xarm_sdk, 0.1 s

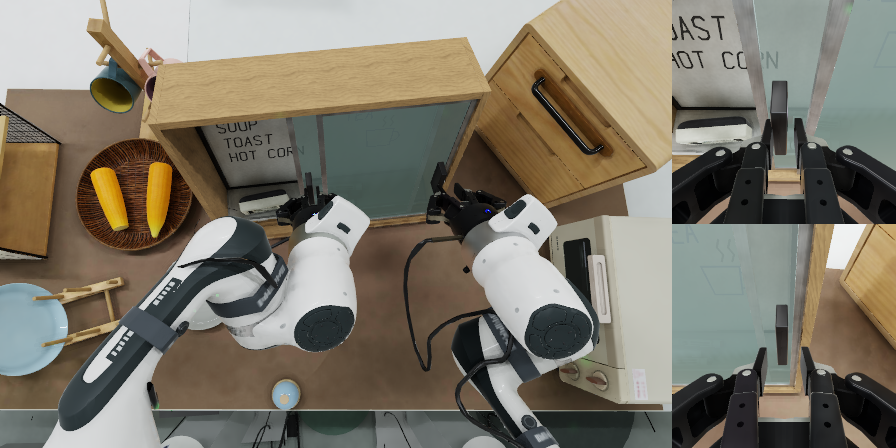R 636 -206 238, 64 7 -77, 11 -99 0, 32. L 635 52 206, 64 8 -77, 12 -99 0, 20. Camera 472 21 891, 15 -2 -99, 0 -100 2
right.set_servo_cartesian([635.7, -205.8, 237.5, -179.9, -40.0, 6.3])
right.set_gripper_position(308)
left.set_servo_cartesian([635.0, 52.4, 206.2, -179.7, -39.9, 6.9])
left.set_gripper_position(191)

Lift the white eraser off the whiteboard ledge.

right.set_servo_cartesian([635.7, -205.8, 237.4, -179.9, -39.9, 6.3])
left.set_servo_cartesian([618.1, 44.3, 222.6, -180.2, -39.7, 6.7])
left.set_gripper_position(308)
